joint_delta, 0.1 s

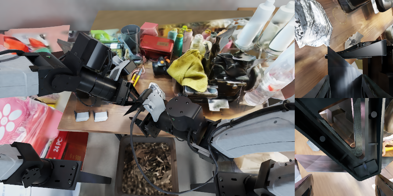R joints 59 96 21 54 -1 -1, 196 29 78, 46 81 -38, 87 -49 1, 71. L joints -37 80 45 -20 31 -26, 213 38 120, 8 -71 -70, -39 -67 63, 37. Camera -14 -29 515, 51 7 -86, 7 -100 -4

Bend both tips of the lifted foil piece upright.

R500501502499503503501 L500500500499499500496
